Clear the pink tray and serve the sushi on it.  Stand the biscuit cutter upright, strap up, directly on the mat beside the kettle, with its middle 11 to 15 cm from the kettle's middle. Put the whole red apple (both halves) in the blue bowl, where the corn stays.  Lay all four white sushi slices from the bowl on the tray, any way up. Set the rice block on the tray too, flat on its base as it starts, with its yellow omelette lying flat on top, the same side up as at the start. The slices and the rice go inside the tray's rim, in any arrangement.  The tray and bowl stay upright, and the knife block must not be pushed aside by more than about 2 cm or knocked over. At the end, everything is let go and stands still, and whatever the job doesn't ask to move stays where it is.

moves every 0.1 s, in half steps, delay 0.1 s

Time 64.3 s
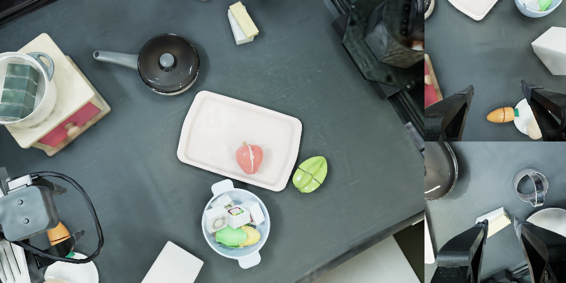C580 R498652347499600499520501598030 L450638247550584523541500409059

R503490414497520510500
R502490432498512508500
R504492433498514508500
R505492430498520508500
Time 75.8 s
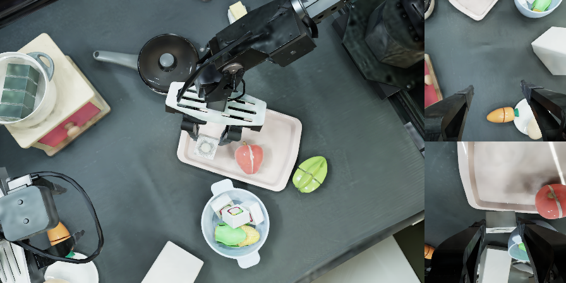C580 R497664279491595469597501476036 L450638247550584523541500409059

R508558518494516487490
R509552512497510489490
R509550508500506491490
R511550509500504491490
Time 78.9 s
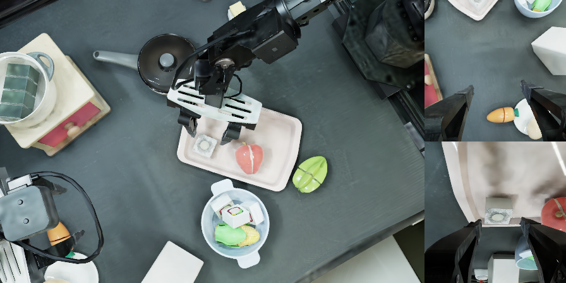C580 R497670282492593465595497470046 L450638247550584523541500409059

R505456466515474506500
R512474450520466505500
R515478442522462506500
R516486440523460504500
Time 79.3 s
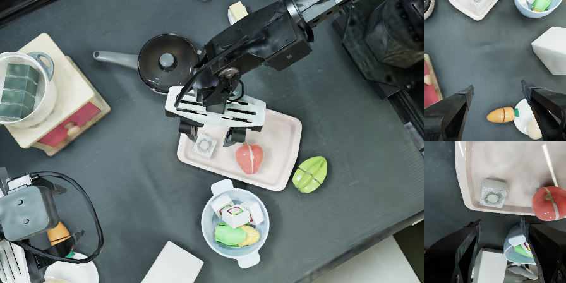C580 R498663278495596473599501484046 L450638247550584523541500409059

R514488443523462504500
R515488442523462504500
R515488442523462504500
R516486440522460506500
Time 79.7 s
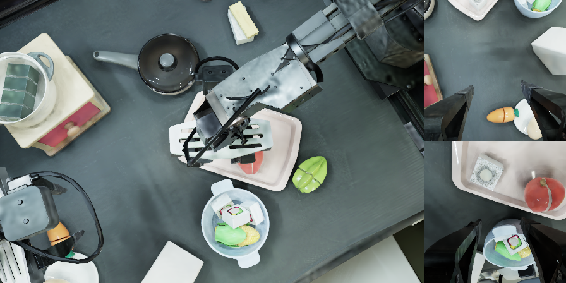C580 R501662269498599486600503508046 L450638247550584523541500409059

R510484441522462506500
R513484441522460506500
R513484441522460506500
R512484447521464507500
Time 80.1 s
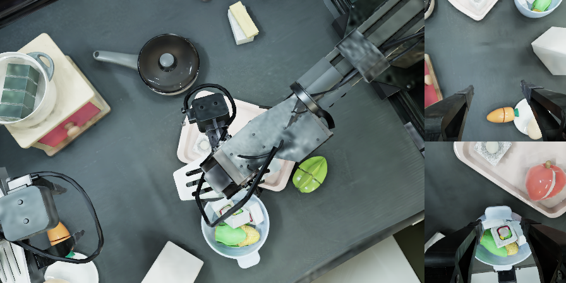C580 R504660259498600499595502530046 L450638247550584523541500409059

R506486457515474506500
R505486466511478504500
R503486470511480504500
R502488471510482503500
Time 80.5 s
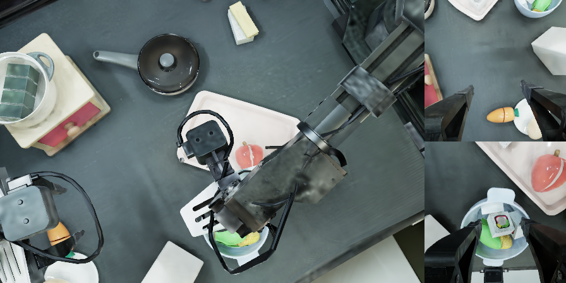C580 R505659253496600508589500545046 L450638247550584523541500409059

R504488472507484504500
R502488476507488504500
R502490476507488504500
R505490475507486504500
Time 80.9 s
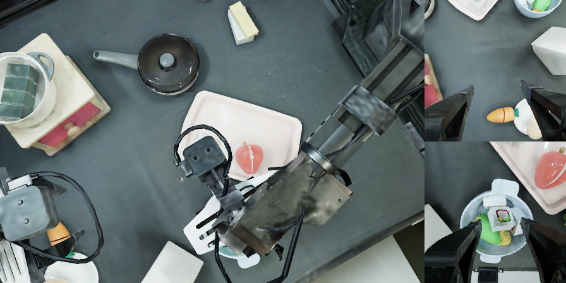C580 R506658250495599513586498551046 L450638247550584523541500409059

R505490475505486503500
R504488481502490504500
R501490487501494503500
R499492490
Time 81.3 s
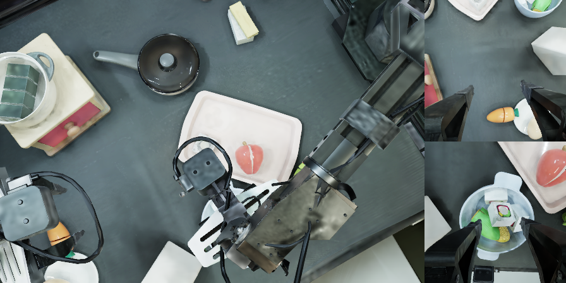C580 R506658248494599515583497556046 L450638247550584523541500409059

R499492493
R500490491
R500490491
R499492493
R500496496
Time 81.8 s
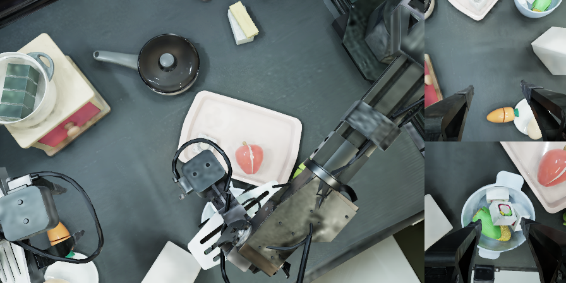C580 R506657247493599515582497557046 L450638247550584523541500409059

hold
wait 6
R500528504499500497500
R498558512499500493500
R498556515500500491500
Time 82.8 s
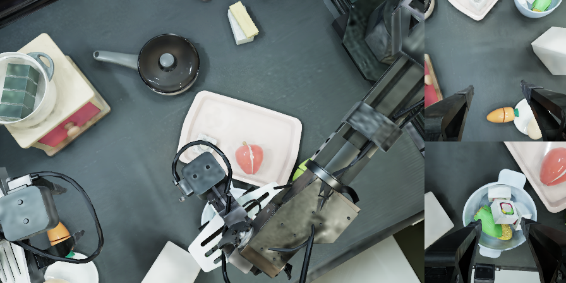C580 R506659246492599514581498558046 L450638247550584523541500409059

R498554520500502491500
R493552521499504493500
R493538517499504497500
R492520509498504499500
